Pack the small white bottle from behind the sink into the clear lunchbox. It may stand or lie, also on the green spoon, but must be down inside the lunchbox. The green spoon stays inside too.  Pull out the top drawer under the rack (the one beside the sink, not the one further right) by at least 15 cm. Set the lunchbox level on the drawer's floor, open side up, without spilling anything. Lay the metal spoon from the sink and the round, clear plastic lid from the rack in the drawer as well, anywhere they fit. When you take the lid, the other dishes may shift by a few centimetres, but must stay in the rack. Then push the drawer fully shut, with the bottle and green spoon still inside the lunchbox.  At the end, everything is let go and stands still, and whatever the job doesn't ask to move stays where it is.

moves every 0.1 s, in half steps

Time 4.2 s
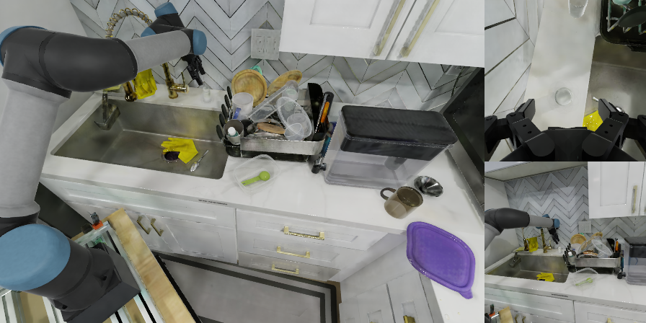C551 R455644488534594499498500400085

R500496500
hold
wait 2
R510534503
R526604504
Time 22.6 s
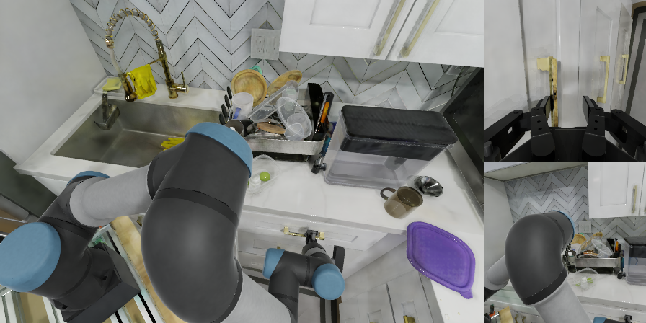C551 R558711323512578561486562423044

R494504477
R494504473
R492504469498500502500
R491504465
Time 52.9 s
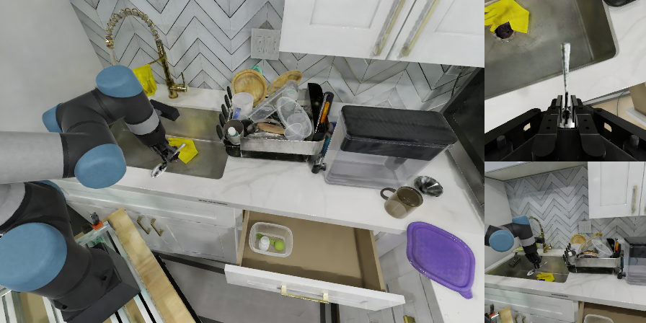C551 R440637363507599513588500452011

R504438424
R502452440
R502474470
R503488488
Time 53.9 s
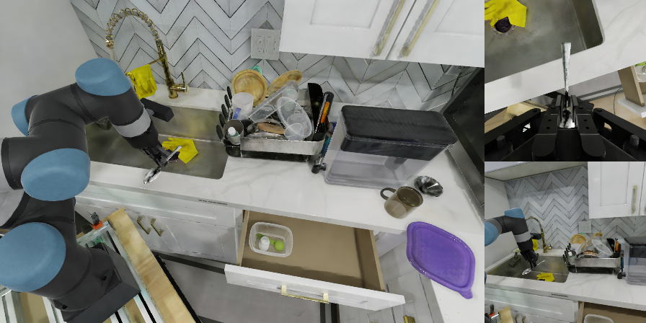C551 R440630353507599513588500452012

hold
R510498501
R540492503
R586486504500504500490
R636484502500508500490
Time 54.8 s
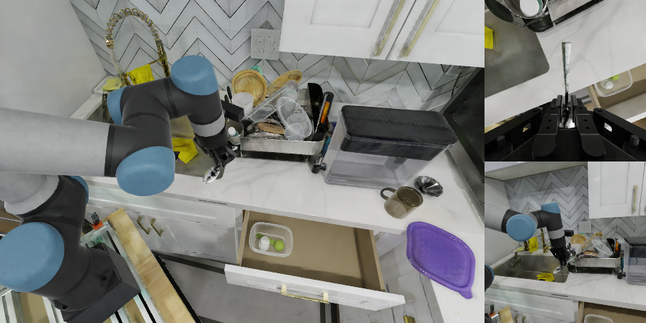C551 R489628349508599512583500445012

R761558411500512500490
R753578386500512500490
R735596367500512502490
R707606357500510500490
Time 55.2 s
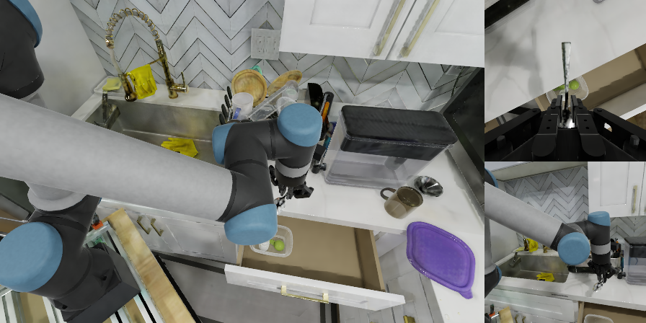C551 R534643329508599511579500439012

R671608358500510500490
R634600372500508500490
R596584397500506502490
R555554436
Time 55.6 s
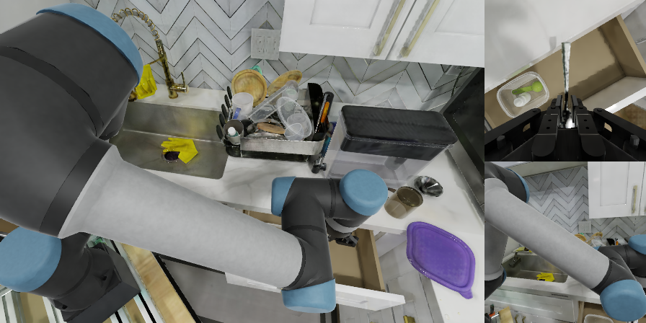C551 R558659307509599511576500435012

R522526472
R505508492
hold
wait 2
R506526498
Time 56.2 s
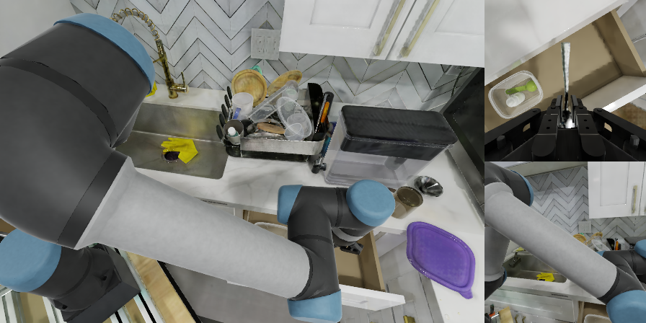C551 R559662305509599511576501435012

R520590499
R530672502
R526736506
R507756509
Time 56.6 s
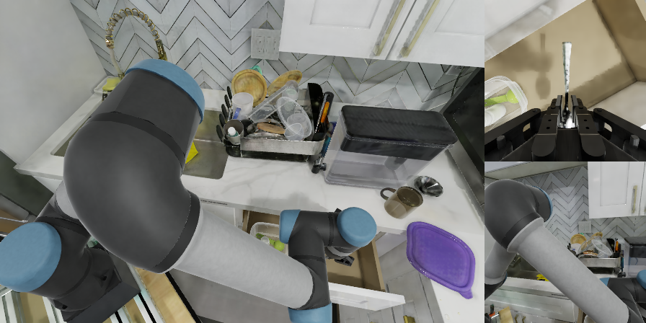C551 R564693305509599511576500435012

R491730511
R485658511
R489574509
R496518506
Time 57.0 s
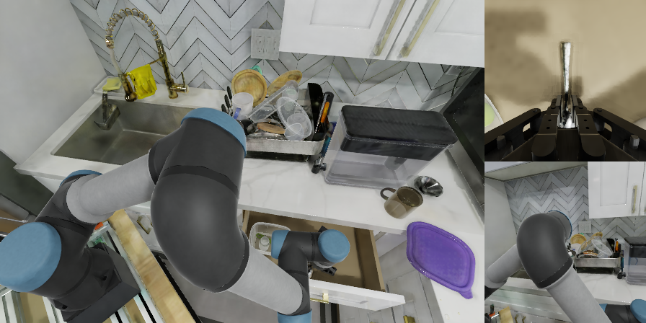C551 R562719306509599511576501435012

R500500504
R500500504
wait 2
R498500502500502500515
R498500500500502500515
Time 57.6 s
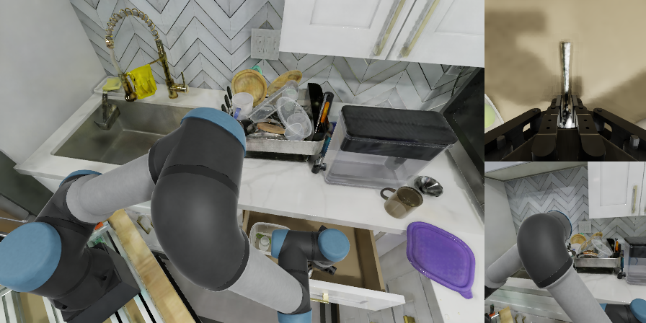C551 R562719306509599511576501435016

R498500500500500500515
R500498500500500500506
R500476500
R500452498
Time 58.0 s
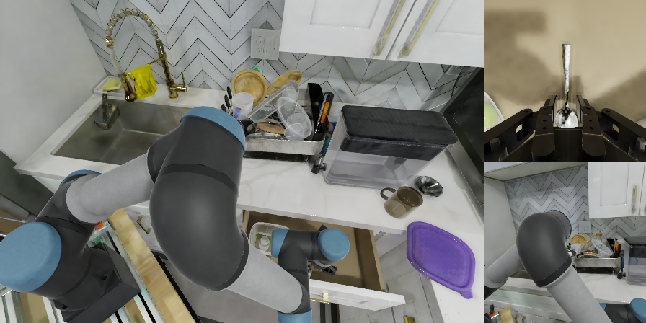C551 R562717306509599511576501434027

R500412496
R500392496
R498374494
R498372494
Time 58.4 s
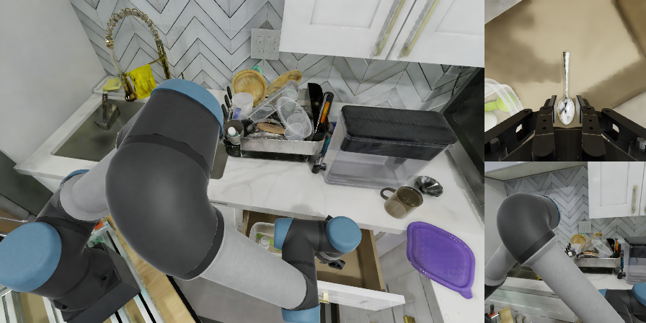C551 R562698306509599511576501435027

R492370499500498496500
R487372507501494492500
R472376522503490486500
R465380534503488484500
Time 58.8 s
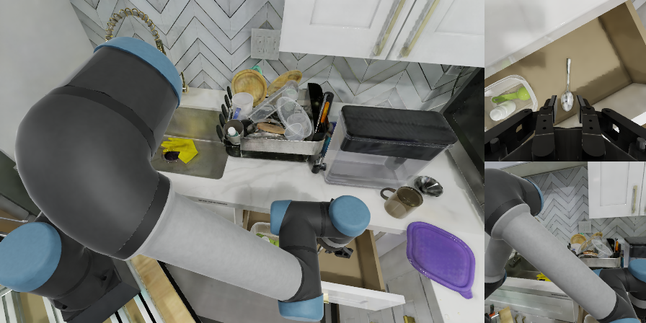C551 R559675308513598512578497438027

R454386547505486480500
R452392553506484476500
R448394558508482475500
R448396558506482474500
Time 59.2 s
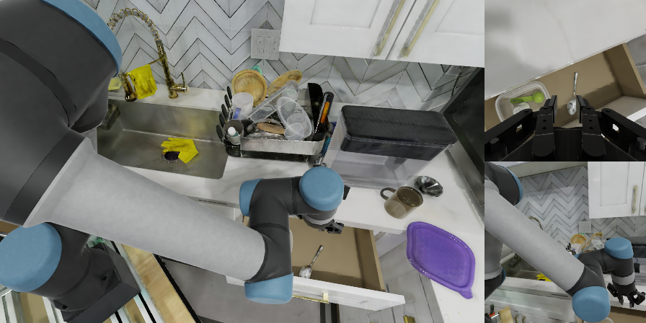C551 R550656318526595518583488445027

R448396556506482476500
R450400554506484476500
R459418545505486480500
R465434538505490484500
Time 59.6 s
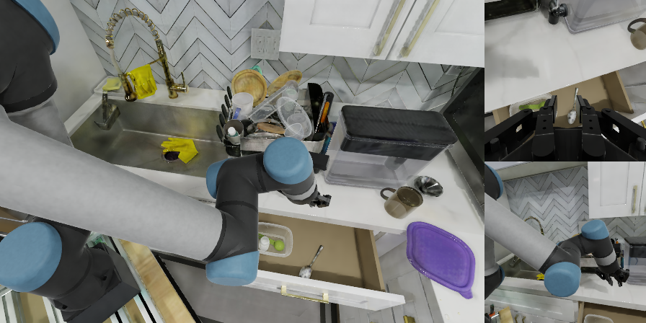C551 R542639327536590524585478453027

R480464521503494492500
R491484509
hold
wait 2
R502498504500498496500
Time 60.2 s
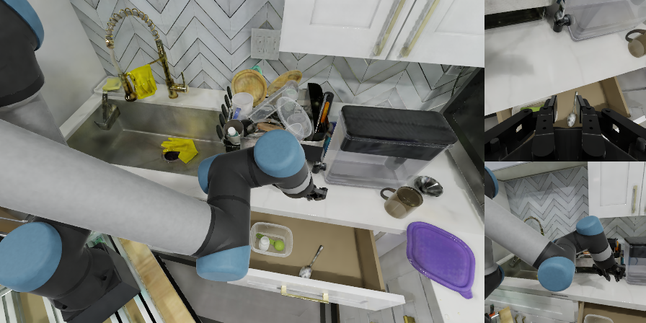C551 R541636329538589525586476454027

R505496514503496492500
R510494531505490486500
R515492547505486480500
R515488561508482473500
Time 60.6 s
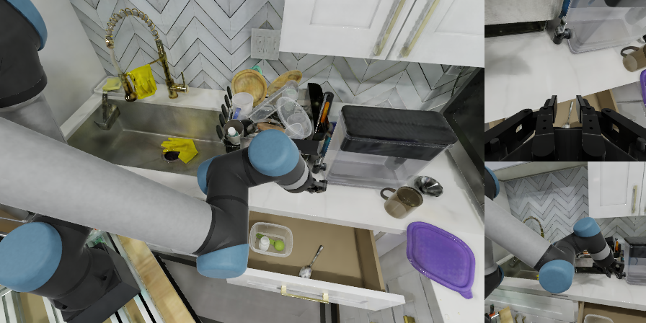C551 R543634335545584530586469459027

R513484573508480469500
R506480581511476465500
R497476588511472463500
R487470591511470459500
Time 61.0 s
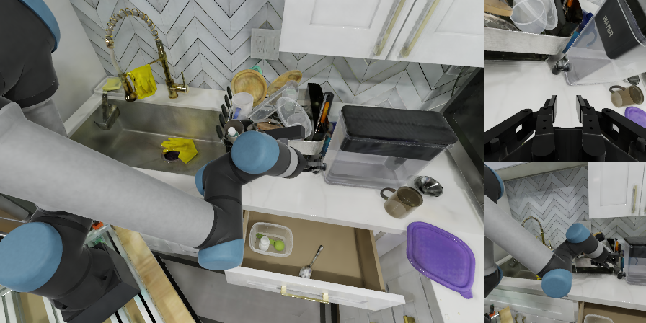C551 R544629349558569543582451469027

R477466595511468459500
R465464592509470459500
R455466589509470461500
R448466580509472461500
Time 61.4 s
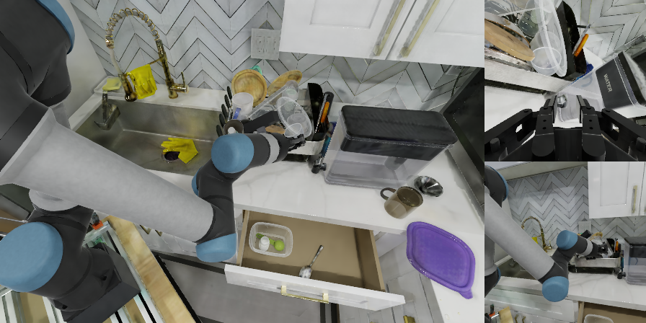C551 R538622366564550559571432481027

R446470572509472465500
R447474560506476468500
R450480548504480474500
R459486535503486480500
